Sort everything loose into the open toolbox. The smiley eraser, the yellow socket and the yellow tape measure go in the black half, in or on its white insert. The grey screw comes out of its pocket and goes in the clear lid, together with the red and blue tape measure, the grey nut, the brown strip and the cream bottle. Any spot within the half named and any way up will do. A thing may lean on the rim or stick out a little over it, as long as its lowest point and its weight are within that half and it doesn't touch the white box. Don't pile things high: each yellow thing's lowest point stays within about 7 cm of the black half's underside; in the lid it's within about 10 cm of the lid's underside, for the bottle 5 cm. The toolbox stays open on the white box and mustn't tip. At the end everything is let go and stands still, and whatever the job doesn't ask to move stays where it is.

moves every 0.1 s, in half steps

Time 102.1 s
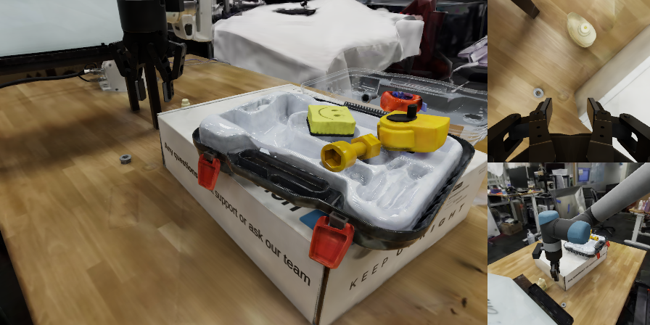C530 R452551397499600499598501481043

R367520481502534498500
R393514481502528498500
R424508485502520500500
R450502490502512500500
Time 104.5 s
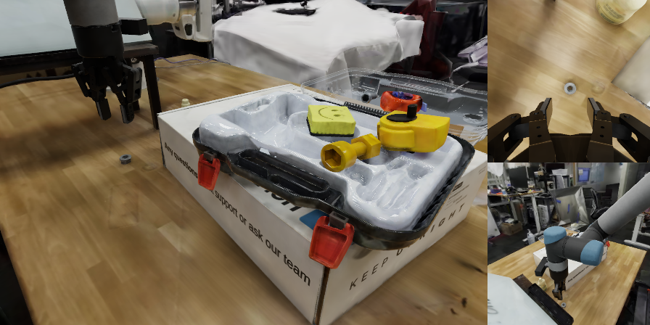C530 R435559394500600501594500467043

R501552496
R501554496
R501556496
R501552496
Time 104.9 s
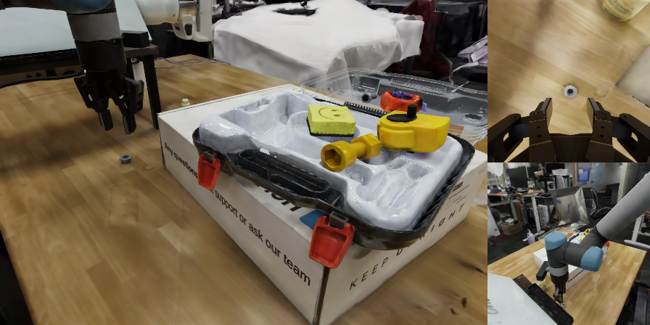C530 R435565394500600501594500467043

R501552496
R501552496
R501552496
R501554496
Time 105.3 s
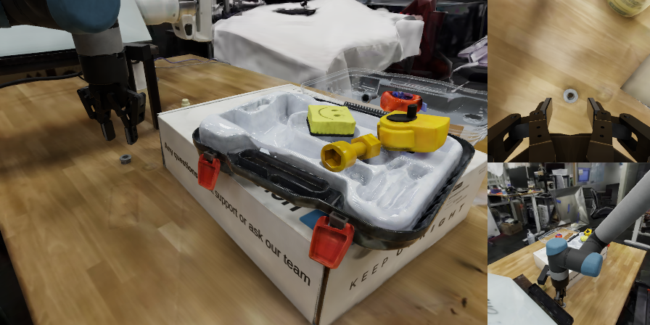C530 R435570394500600501594500467043

R501556494
R501550494
R501542496
R501532496
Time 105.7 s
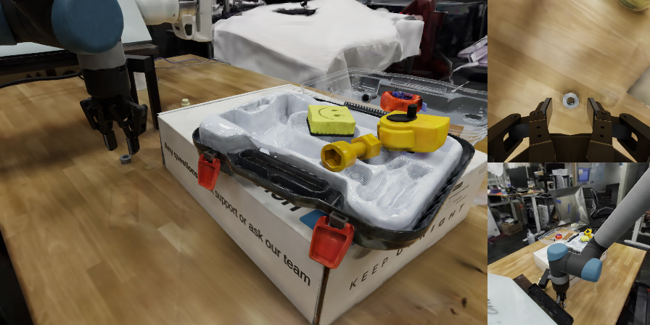C530 R435576394500600501595500467043

R501530496
R501528496
R501524496
R501520496
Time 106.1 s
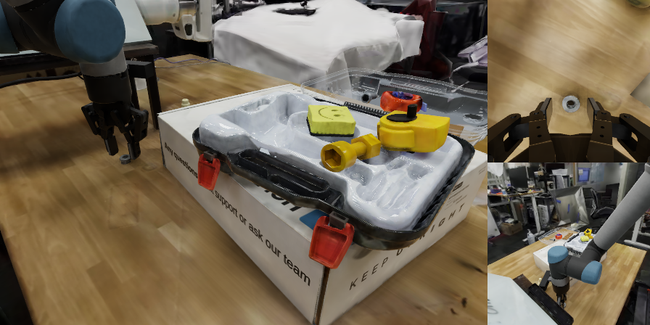C530 R435578394500600501595500467043

R501516496
R501512496
R501510496
R501508496
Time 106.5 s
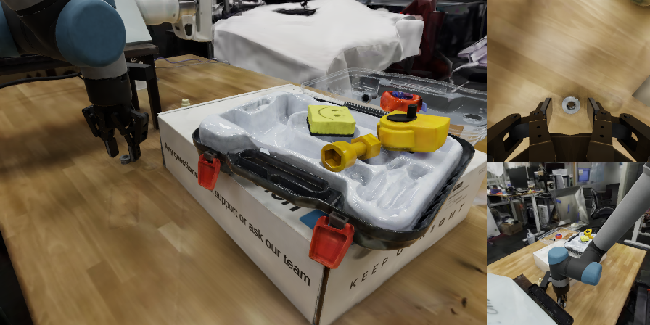C530 R435580394500600501595500467043

R504506498498500500460
R504502500498500500460
R502500502498500500460
R502496502
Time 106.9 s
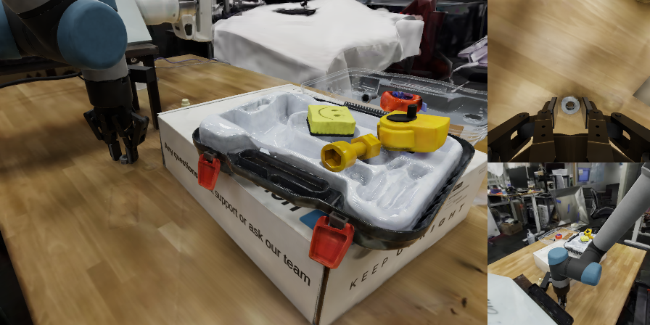C530 R435581393500600500594500467030

R502494504500500500470
R502492504500500500480
R504478503500500500480
R504464503500500500480
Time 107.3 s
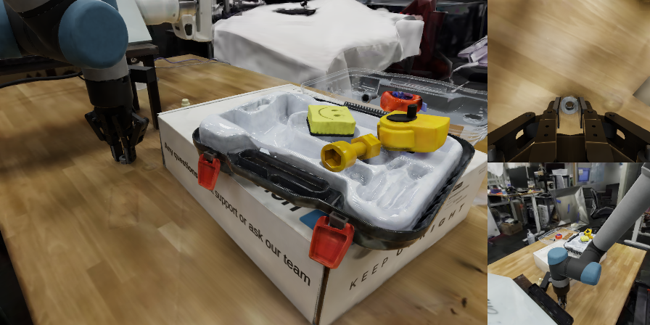C530 R435580393499600499594500467020

R519432506500496498490
R533404506502492498490
R552376510502488498490
R566356510502484498490
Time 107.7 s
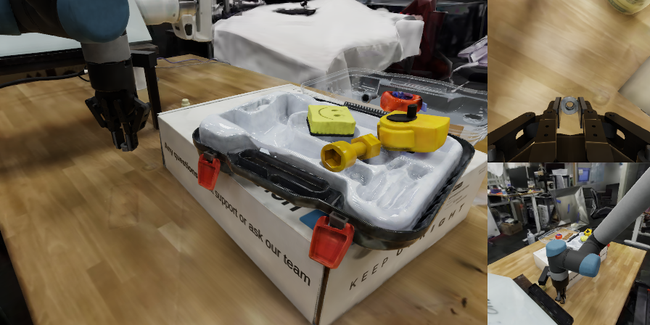C530 R438571393499600499595500470020

R576342511502480500490
R562374508502484500490
R564370508502484500490
R557382507502484498490
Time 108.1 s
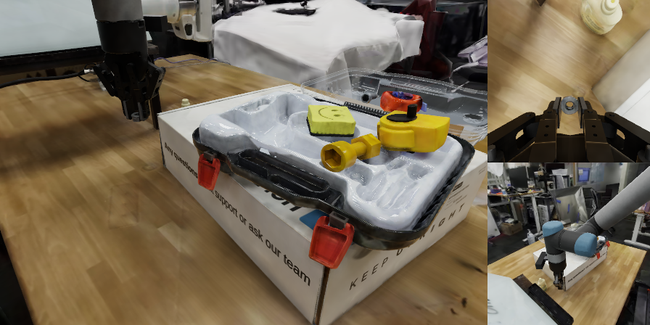C530 R446556394499600499597501477020

R555386507502486498490
R545406506502488498490
R535426506502492498490
R523448505
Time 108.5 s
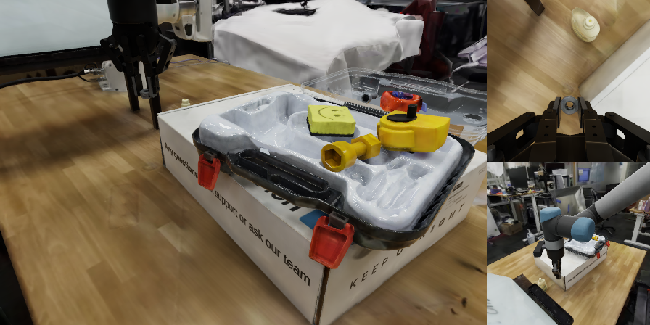C530 R452546395499600499598501482020

R515464504
R508476503
R506482501
R504486501
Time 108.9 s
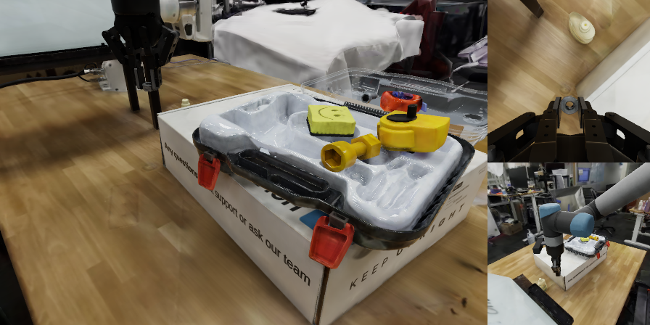C530 R453543395500600500598500483020

R502490502
R500496502
hold
hold
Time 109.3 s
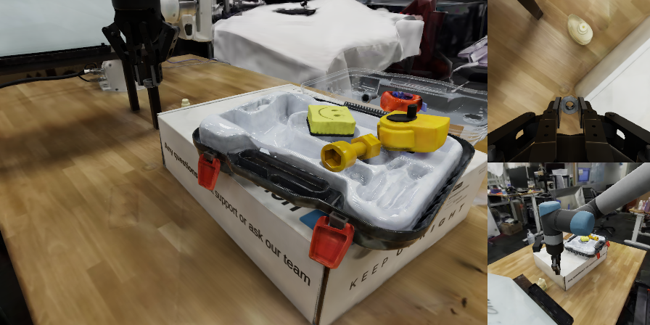C530 R453542395500600500598500483020

R498504500
R498504500
R498504500
R498504500
R498504498
R498504498
R498504498
R498504498
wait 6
R509498505500498500490
R532492516500492500490
R570486531500486500490
R619478548500478500490
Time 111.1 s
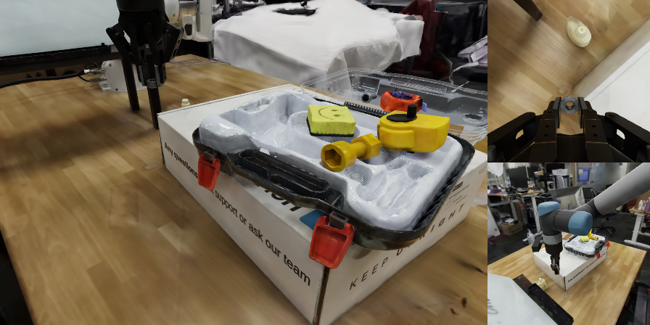C530 R456542397500600500599500486020

R669470559500470500490
R712466566500462500490
R748466564500454500490
R701472547500464500490
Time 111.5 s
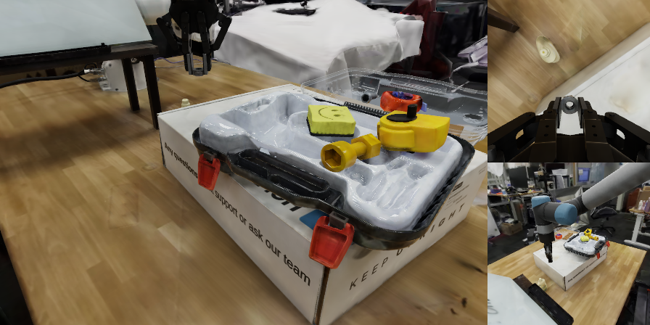C530 R478539405500600500600500501020

R718476537500460500490
R733478525500458500490
R756482514500452500490
R706486506500462500490
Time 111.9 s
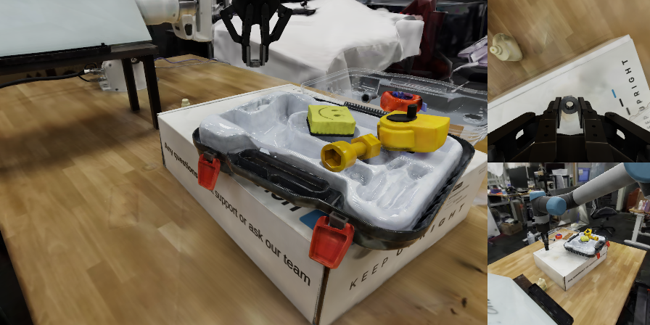C530 R505536409500600500598500518020

R711490494500460500490
R705494482500462500490
R706496472500460500490
R695498465500462500490
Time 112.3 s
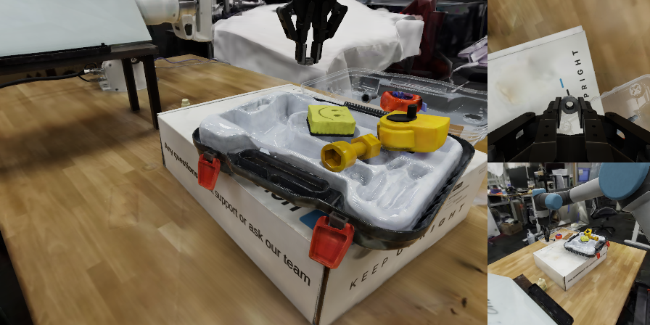C530 R530536408500600500594500535020

R667500463500468500490
R625500466500476500490
R581500474500484500490
R550500482500492500490
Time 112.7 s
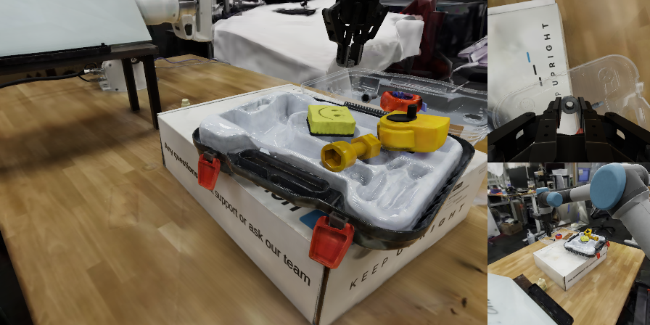C530 R545536405500600500589500545020

R527498489
R515498492
R509498495
R507498495
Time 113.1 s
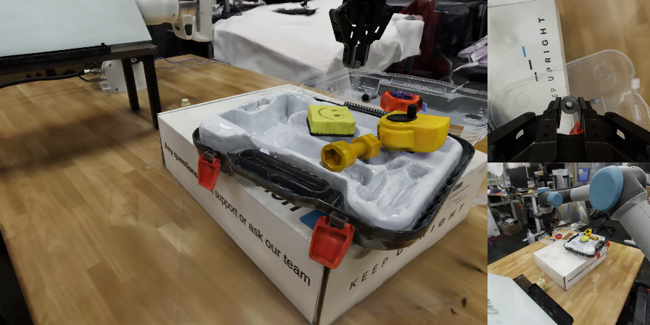C530 R548536404500600500589500546020

R507498495
R506498497
hold
hold
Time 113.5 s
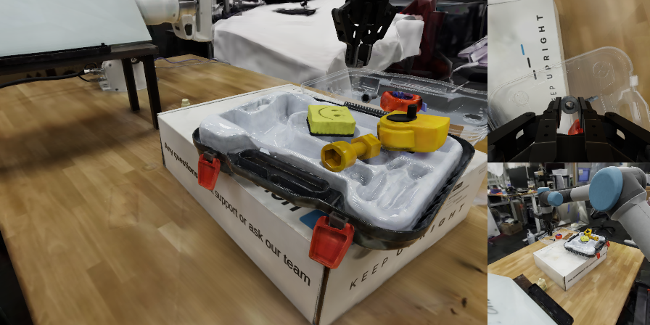C530 R548536403500600500589500546020

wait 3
R498512500
R498524500
R498536500
R498546500
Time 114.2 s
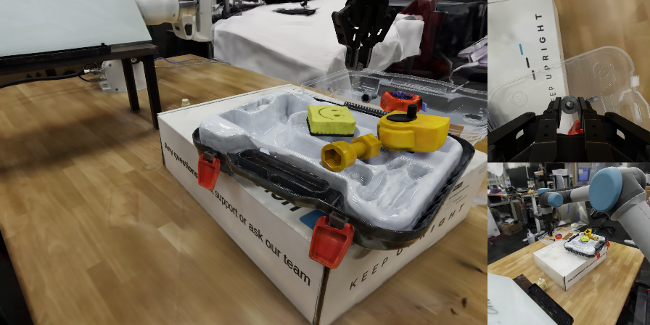C530 R549538403500600500589500546020

R498550500
R498552500
R498554500
R498552500
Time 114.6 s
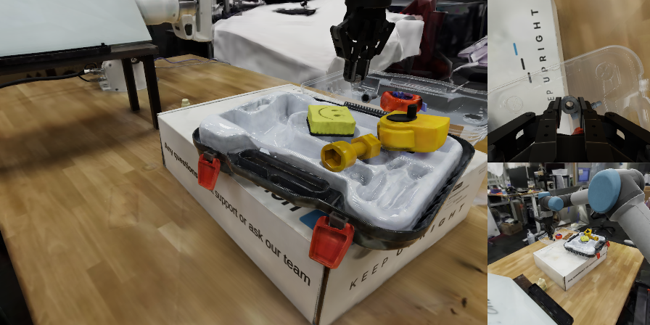C530 R549543403500600500589500546020

R498548500
R498542500
R496532500
R496522500
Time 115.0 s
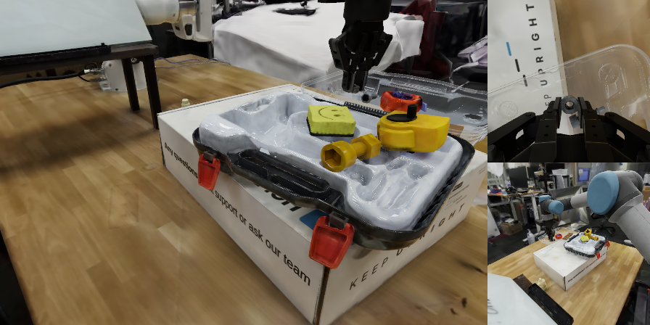C530 R549548403500600500589500546020

R496514500500500500517
R498508500500500500517
R498492500500500500517
R498476500500500500517
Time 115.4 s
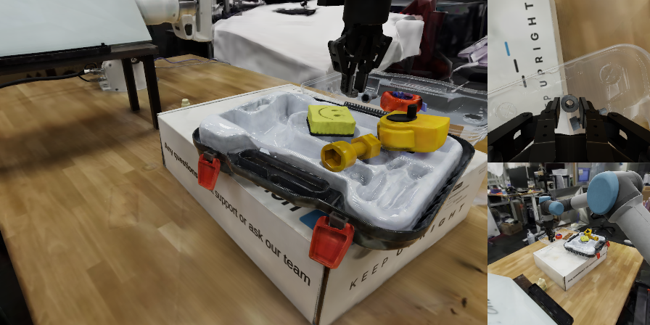C530 R548549403500600500589500546031

R492448501500502500512
R488420503500504500500
R478408505500510500513
R469404510502514498513
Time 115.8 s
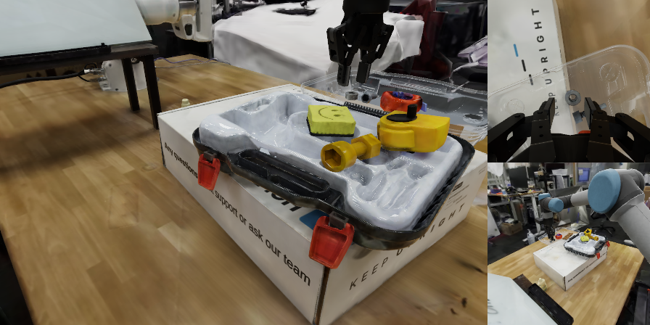C530 R547543403499600499590501544037

R469418510502514498513
R473434509502512498513
R479454507502508498500
R487468506
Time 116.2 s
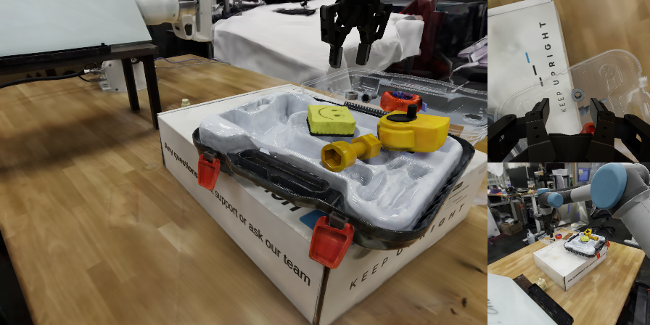C530 R545537404499600500592501540050

R491476505
R493480505
R494482503
R494486503
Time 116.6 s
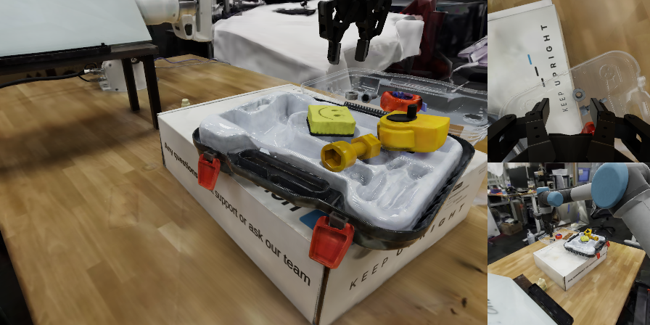C530 R544535404500600500592500539050

R496490502
R498494502
hold
hold
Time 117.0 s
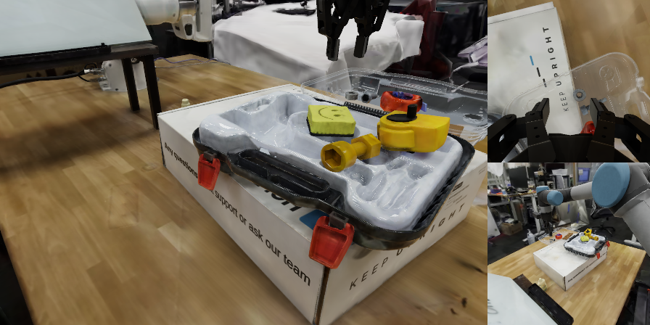C530 R543534404500600500592500539050

hold
hold
hold
hold
hold
hold
R502504498
R502504498
R500504498
R500504498
R500504498
R500504498
R500504498
R500504498
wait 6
R498500502
R491502507500506500500
R479506513500512500500
R464510521500520500500
R445514531500530500500
R428514539500538500500
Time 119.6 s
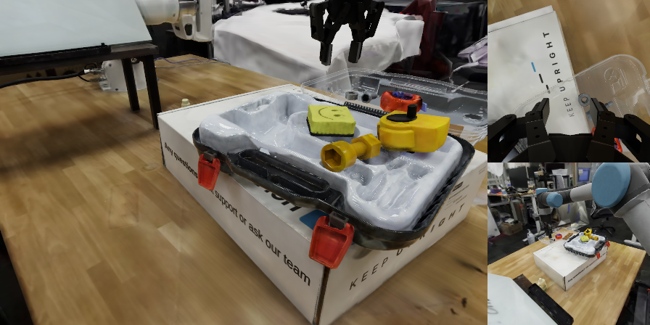C530 R540536406499600500595501531050

R413516545500546500500
R399518549500552498500
R385520551500558498500
R373522550502564498500
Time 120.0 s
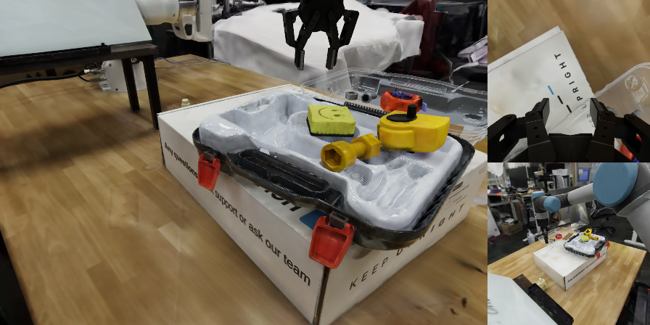C530 R530540410499600499599501514050

R365524549502568498500
R357526546502572498500
R350528543502574498500
R346528540502574498500
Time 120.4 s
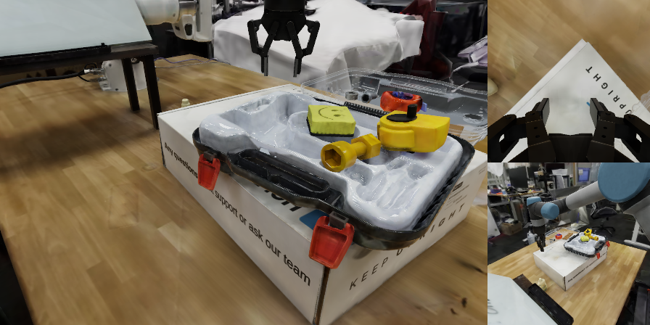C530 R512545416499600499598501481050

R343528534502574498500
R342528528502574498500
R345526521502572498500
R351524515502570500500
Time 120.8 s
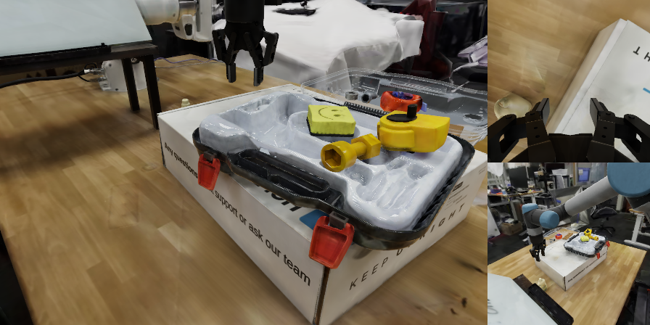C530 R494550419500600499588500452050

R356522510500568500500
R366520505500562500500
R377518501500556498500
R391514500502550498500
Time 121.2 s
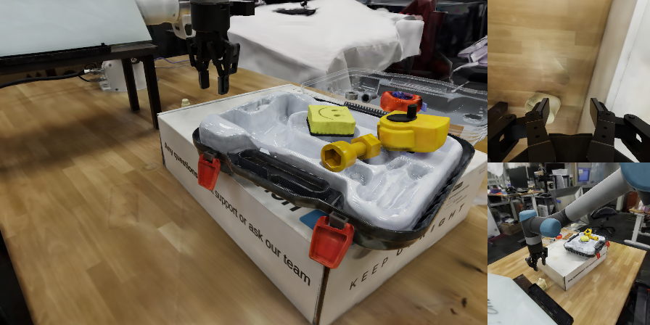C530 R478554420499600499572500430050

R407510500502542498500
R425506499502534498500
R445500499502524498500
R464496501502516498500
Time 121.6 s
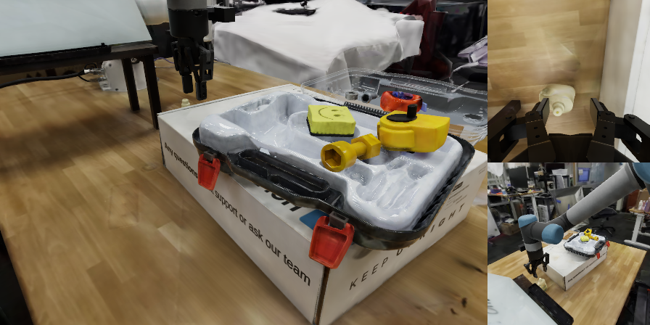C530 R469556419499600499560500420050

R478492503502508500500
R488490503
R494490503
R497490504
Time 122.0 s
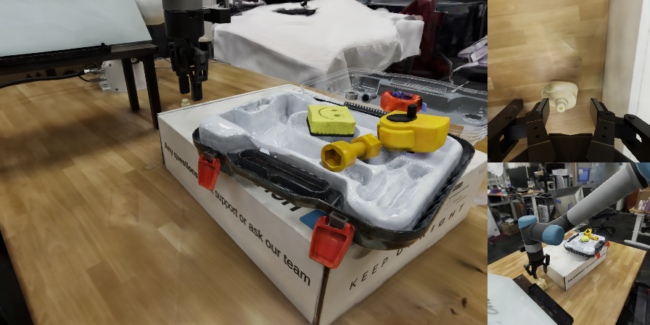C530 R467556419499600499558500418050

R496490502
R496492502
R498494502
hold
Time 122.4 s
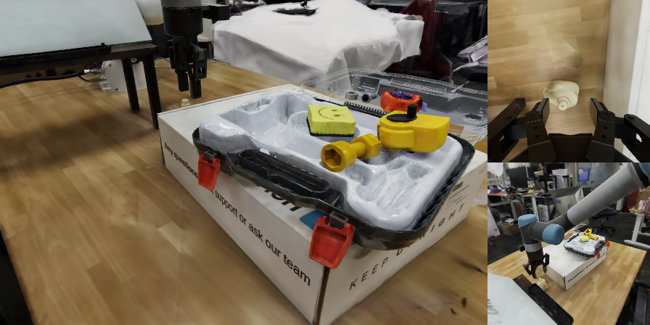C530 R467555419500600500558500418050

hold
hold
hold
R502502500500500500534
R502502500500500500534
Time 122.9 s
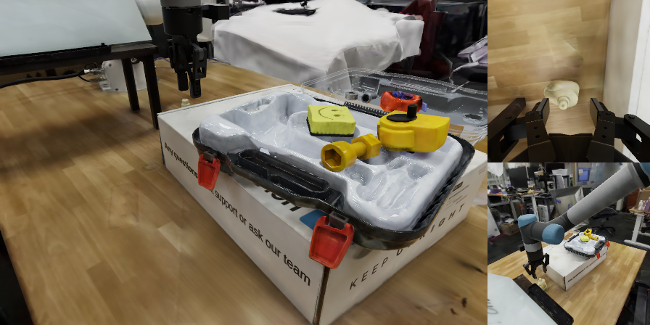C530 R466555419500600500558500419050

R502502500500500500534
R502502500500500500534
R502502500500500500521
R500502500500500500507
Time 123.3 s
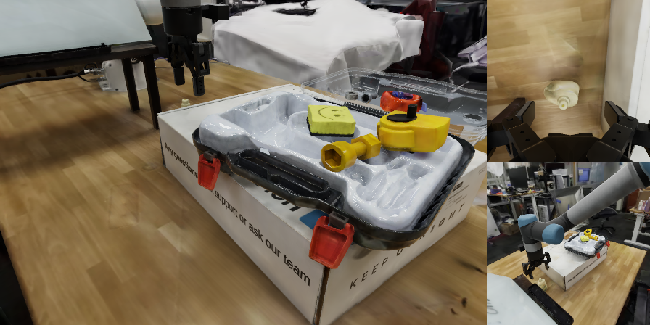C530 R466555419500600500558500419084

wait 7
R492510503500508500500
R487520506500516500500
R479528509500522500500
R473534509500526500500
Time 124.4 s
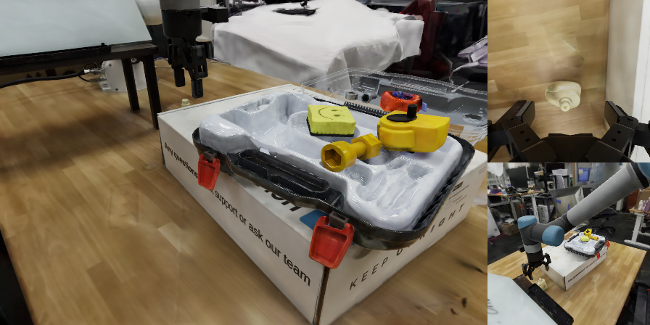C530 R466557420500600500554500416084

R473530509498522500500
R479534507498516500500
R484538504498510500500
R490544501
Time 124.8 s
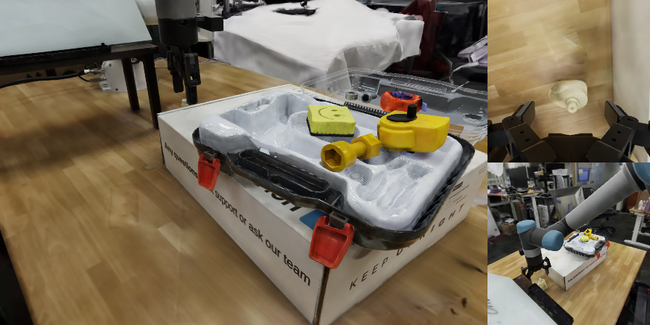C530 R463560421500600500547500412084

R494548501
R496550499
R496550499
R496552499
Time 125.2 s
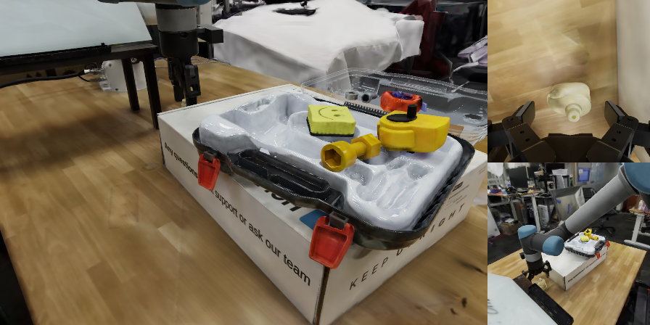C530 R463566421500600500546500411084

R496546499
R496540499
R496534499
R496524499
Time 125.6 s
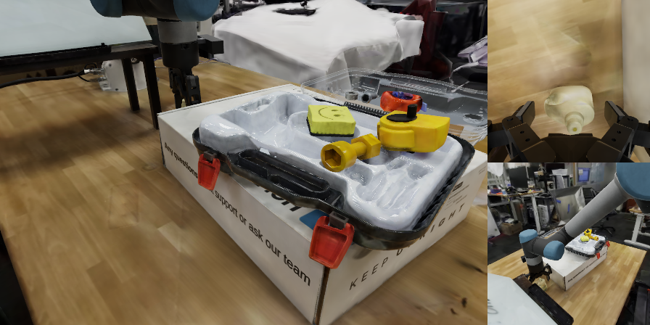C530 R463571421500600500546500411084

R496518499
R496512499
R496508499
R498504500500500500460
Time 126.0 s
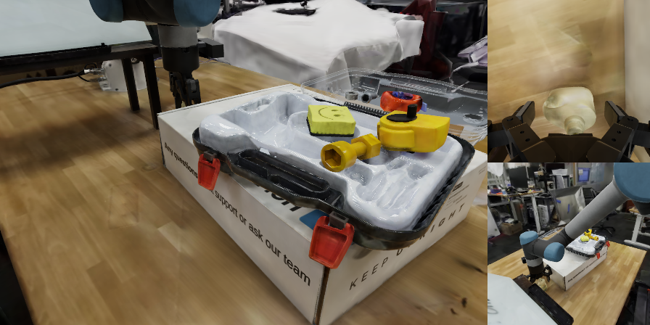C530 R463572421500600500546500411084

R498502500500500500460
R498500500500500500460
R498498500
R500496500500500500460
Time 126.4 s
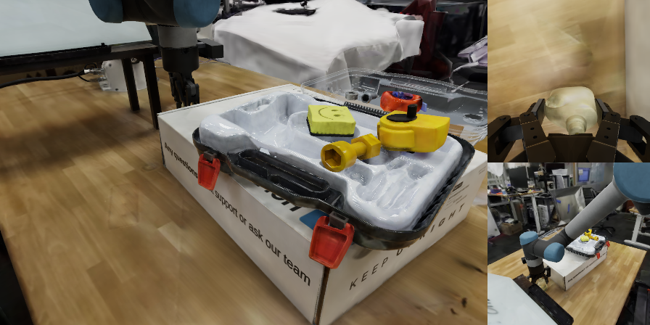C530 R463573421500600500546500411058

R500494500500500500460
R500480500500500500460
R500466500500500500460
R510434497
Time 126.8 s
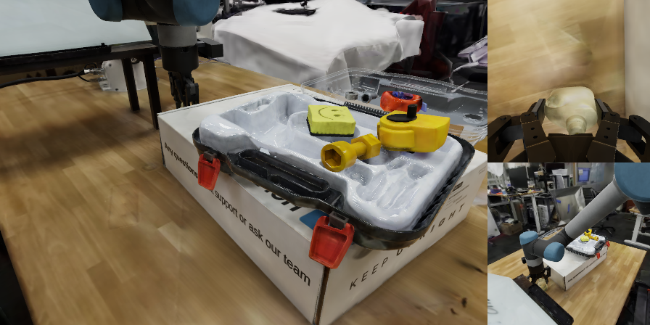C530 R463572421499600500546500411057

R519404494
R546380484500502498490
R571364475502504498490
R592358466502506498490
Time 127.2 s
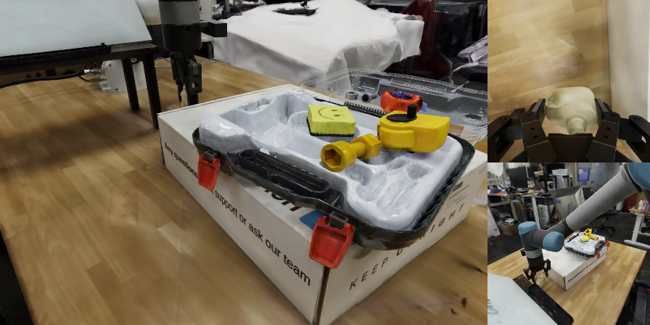C530 R466560419499600499546499411057

R579386472
R587384469
R592382466502506500490
R602372461502506500490
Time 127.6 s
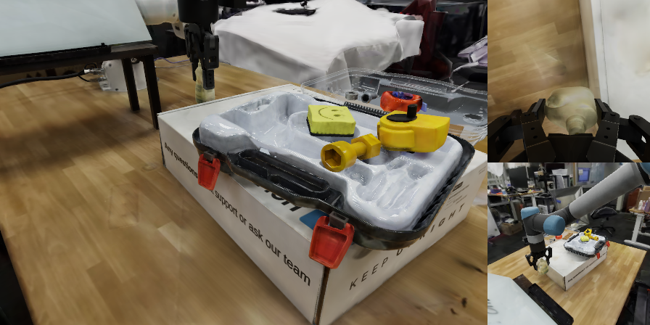C530 R476548416499600499544500410057

R610362458502508500490
R589388467502506498490
R590386464502506498490
R592382464502506498490
